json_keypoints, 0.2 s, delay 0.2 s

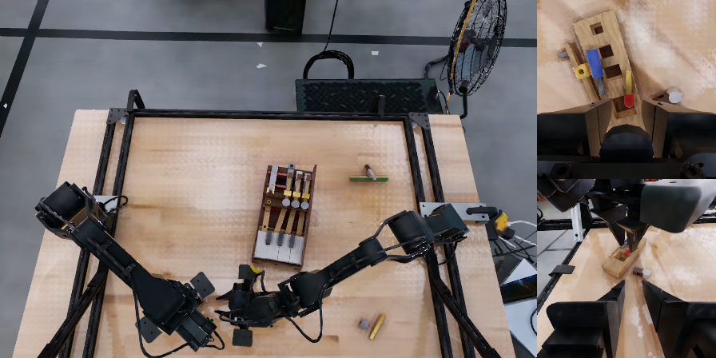R -202 118 43, 5 86 -51, 100 -5 1, 23. L -210 214 49, 7 6 -100, 65 -76 0, 28. Camera -321 20 1040, 42 -1 -91, 1 -100 2
{"right": {"points": [-207.9, 14.2, 103.9, -224.0, 118.6, 42.9, -180.6, 116.5, 43.3]}, "left": {"points": [-218.0, 206.5, 168.3, -194.1, 195.5, 48.8, -225.1, 232.0, 48.8]}}

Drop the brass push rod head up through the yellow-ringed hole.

{"right": {"points": [-208.0, 14.4, 104.1, -223.8, 118.7, 43.1, -181.1, 116.6, 43.5]}, "left": {"points": [-217.4, 206.5, 156.0, -193.2, 195.4, 36.6, -223.8, 231.2, 36.4]}}
